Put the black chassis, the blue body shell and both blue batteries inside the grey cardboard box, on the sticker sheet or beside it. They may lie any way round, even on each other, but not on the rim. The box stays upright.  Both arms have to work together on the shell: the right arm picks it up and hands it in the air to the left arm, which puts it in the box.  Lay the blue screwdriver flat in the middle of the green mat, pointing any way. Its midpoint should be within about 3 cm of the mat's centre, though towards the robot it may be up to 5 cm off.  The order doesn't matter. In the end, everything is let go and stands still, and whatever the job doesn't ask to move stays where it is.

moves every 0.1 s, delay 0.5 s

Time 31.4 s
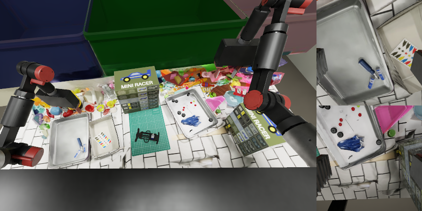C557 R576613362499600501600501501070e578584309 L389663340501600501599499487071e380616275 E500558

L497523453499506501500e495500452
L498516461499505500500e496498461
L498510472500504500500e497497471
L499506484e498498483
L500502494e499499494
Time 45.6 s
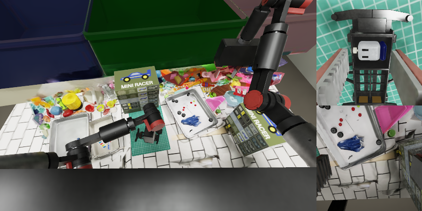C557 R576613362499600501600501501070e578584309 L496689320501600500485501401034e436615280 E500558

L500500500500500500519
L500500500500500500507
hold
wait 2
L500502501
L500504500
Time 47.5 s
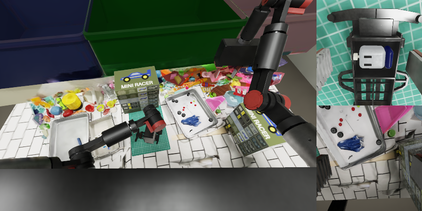C557 R576613362499600501600501501070e578584309 L496693321501600501484501401062e440617276 E500558

hold
hold
hold
hold
L500499500500500501495
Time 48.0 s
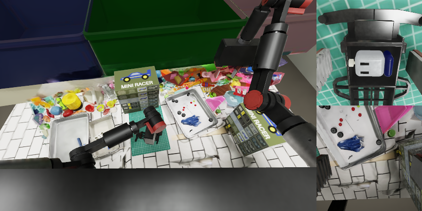C557 R576613362499600501600501501070e578584309 L496695320501600501484501401062e441617275 E500558

L500499500500500501495
L500500500500500500493
L499500500500500500493
L500499500500500500493
L500500500500500500493
L500500500500500500493
L500500500500500500493
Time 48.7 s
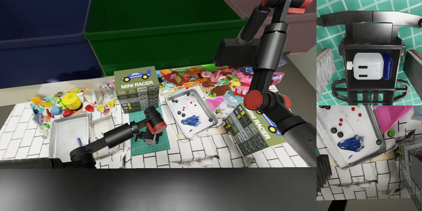C557 R576613362499600501600501501070e578584309 L496695320501600500484501401056e441617275 E500558

L500500500500500500493
L500499500500500500493
L500499500500500500493
L500500500500500500495
L500500500500500500495
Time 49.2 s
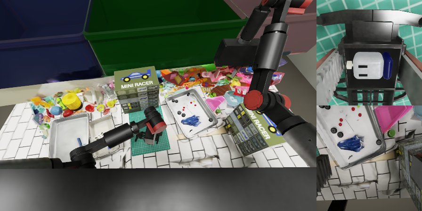C557 R576613362499600501600501501070e578584309 L496696320501600500484501401043e441617275 E500558

L496483501500497500506
L493466502500495500500
L486471503500490500500
L479482504500485500500
L477486504500483500500
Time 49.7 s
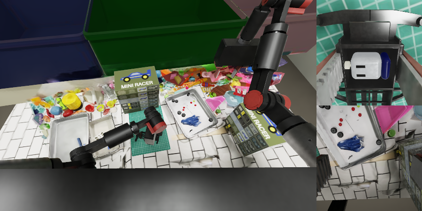C557 R576613362499600501600501501070e578584309 L496696320501600500484501401040e441617275 E500558

L477486504500483500500
L477486504500484500500
L477486504500484500500
L486492503500490501500
L496498501
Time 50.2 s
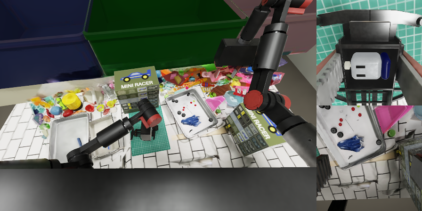C557 R576613362499600501600501501070e578584309 L489683322501600501502501400040e438619274 E500558

hold
hold
hold
L498500501499498499500e498500500
L490503504499491499500e496501500
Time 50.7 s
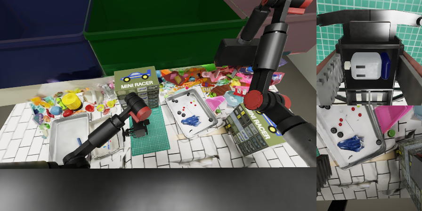C557 R576613362499600501600501501070e578584309 L479678324500600501526501403040e435621272 E500558

L479505509499482500500e492503499
L469508513499474500500e489504498
L460509515499467499500e486505497
L452510516499462499500e484506497
L446511516499459500500e483505497
L441510515499457501500e483504497
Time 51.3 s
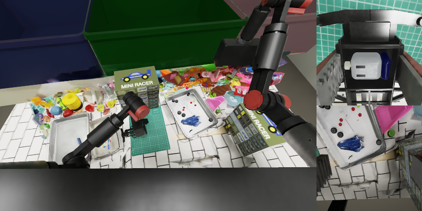C557 R576613362499600501600501501070e578584309 L476679325501600500535499406040e433621271 E500558

L438509513499457501500e483504497
L438507510500458501500e483504496
L441505507501460502500e484504496
L446504504501464502500e486503496
L454503502501471501500e489502497
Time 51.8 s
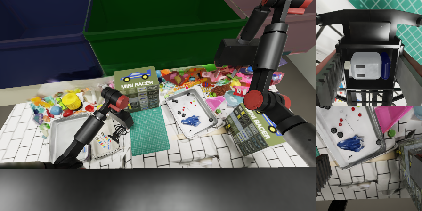C557 R576613362499600501600501501070e578584309 L452684333502600499586497450040e426624270 E500558

L465502501501479501500e492501498
L479501500500488501500e495500499
L492500500500495500500e498500500
hold
hold
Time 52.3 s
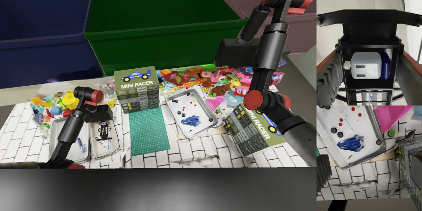C557 R576613362499600501600501501070e578584309 L421687337501600500598499521040e418626268 E500558

hold
hold
L500505500
L500511500
L500513500
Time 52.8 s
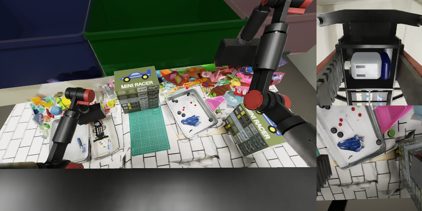C557 R576613362499600501600501501070e578584309 L413687337500600501593500536040e416626267 E500558

L500512500
L500510500
L500509500
L500507500
L500507499
L500507499
L501506500
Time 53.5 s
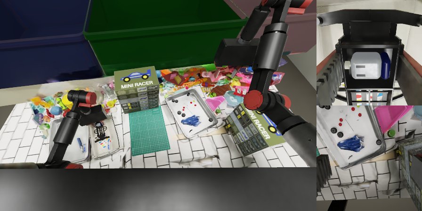C557 R576613362499600501600501501070e578584309 L413692338500600501593500536040e416627266 E500558

L500506500
L500505500
L500504500
L500504500
L500504500
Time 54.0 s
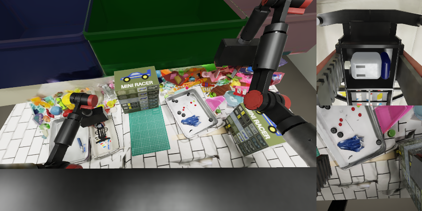C557 R576613362499600501600501501070e578584309 L413696337500600501593500536040e416627266 E500558

L500504500
L500504500
L500505500
L500504500
L500504500
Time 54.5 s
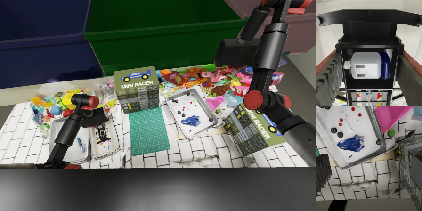C557 R576613362499600501600501501070e578584309 L414699338500600501593500536040e415627266 E500558

L500504500
L500504499
L500503500
hold
hold
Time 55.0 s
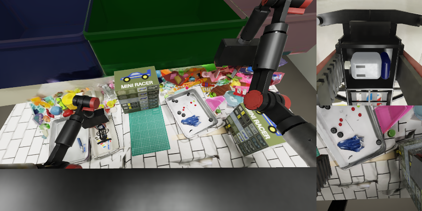C557 R576613362499600501600501501070e578584309 L414701338500600501593500536040e415627266 E500558

hold
hold
L500500500500500500520
L500499500500500500520
L500499499500500500513
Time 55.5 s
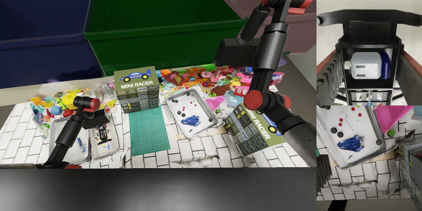C557 R576613362499600501600501501070e578584309 L414703337500600501593500536040e415627266 E500558

hold
hold
hold
hold
L500481500
L499463500
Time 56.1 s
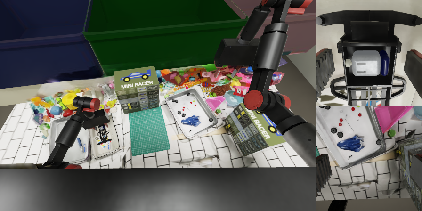C557 R576613362499600501600501501070e578584309 L414703337500600501593500536059e415627266 E500558

L490462493502496502500
L481467486505493503500
L475474479506490503500
L471476478507488504500
L470478476507488504500
L470478476507488504500
L483488485503493502500
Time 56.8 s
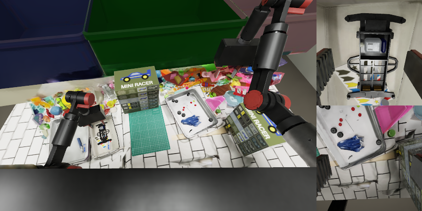C557 R576613362499600500600501501070e578584309 L411689336498600504592500540059e416628263 E500558

L496497495
hold
hold
hold
L493513496e493502490
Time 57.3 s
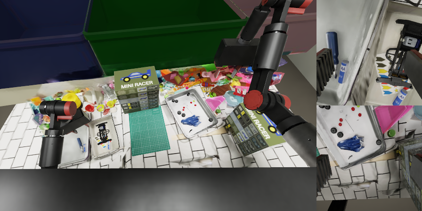C557 R576613362499600500600501501070e578584309 L396677324490598515582500558059e415632250 E500558

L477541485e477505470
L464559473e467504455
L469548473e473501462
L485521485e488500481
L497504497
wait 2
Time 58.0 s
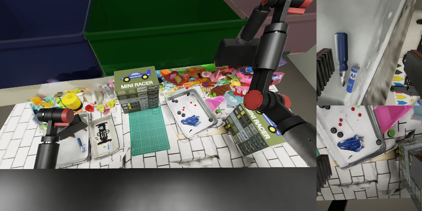C557 R576613362499600500600501501070e578584309 L390688320490598515582500558059e411633243 E500558

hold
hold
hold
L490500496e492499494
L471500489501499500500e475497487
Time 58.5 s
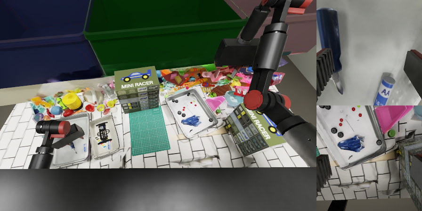C557 R576613362499600500600501501070e578584309 L384697314490598514581501558059e405633235 E500558

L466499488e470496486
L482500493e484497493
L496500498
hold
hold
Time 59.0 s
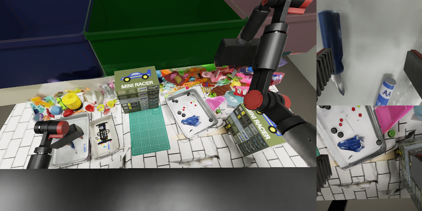C557 R576613362499600500600501501070e578584309 L381697314490598514581500558059e403633234 E500558

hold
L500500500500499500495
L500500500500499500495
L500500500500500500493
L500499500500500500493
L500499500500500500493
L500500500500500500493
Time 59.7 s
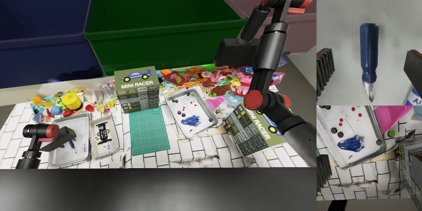C557 R576613362499600500600501501070e578584309 L374697311489598515580500559058e396632231 E500558

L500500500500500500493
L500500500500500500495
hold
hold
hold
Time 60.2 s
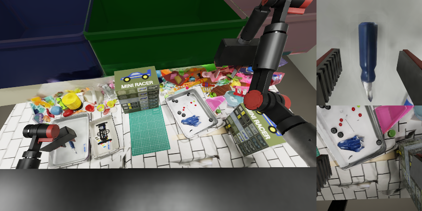C557 R576613362499600500600501501070e578584309 L374697311490598515580500559045e396632231 E500558

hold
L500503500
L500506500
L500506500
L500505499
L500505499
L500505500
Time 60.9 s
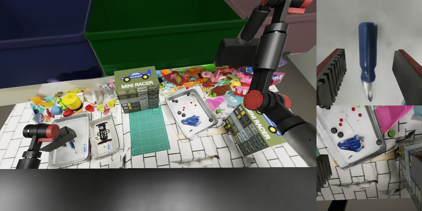C557 R576613362499600500600501501070e578584309 L374697311490598515580499559039e396632231 E500558

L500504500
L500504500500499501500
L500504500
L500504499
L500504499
